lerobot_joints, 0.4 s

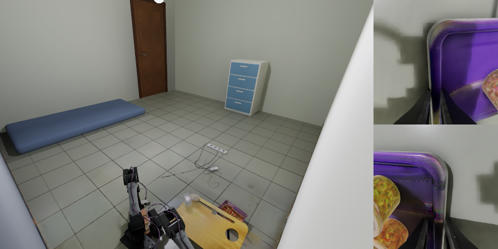R joints 72 167 113 -17 -3 85, 159 290 -196, 4 31 -95, -21 -93 -32, 18. L joints 55 155 84 -35 4 68, 199 494 -193, -10 -27 -96, -19 -94 28, 11. Camera -334 -338 1061, 73 52 -44, 58 -82 0
{"right_j1.pos": 72.0, "right_j2.pos": 167.4, "right_j3.pos": 112.6, "right_j4.pos": -17.1, "right_j5.pos": -3.2, "right_j6.pos": 85.0, "right_grip.pos": 20, "left_j1.pos": 55.0, "left_j2.pos": 155.2, "left_j3.pos": 84.1, "left_j4.pos": -34.9, "left_j5.pos": 4.3, "left_j6.pos": 67.6, "left_grip.pos": 12}

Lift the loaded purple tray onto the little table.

{"right_j1.pos": 72.0, "right_j2.pos": 167.2, "right_j3.pos": 112.7, "right_j4.pos": -18.2, "right_j5.pos": -3.2, "right_j6.pos": 85.0, "right_grip.pos": 2, "left_j1.pos": 54.9, "left_j2.pos": 155.5, "left_j3.pos": 84.0, "left_j4.pos": -33.8, "left_j5.pos": 4.6, "left_j6.pos": 67.6, "left_grip.pos": 5}
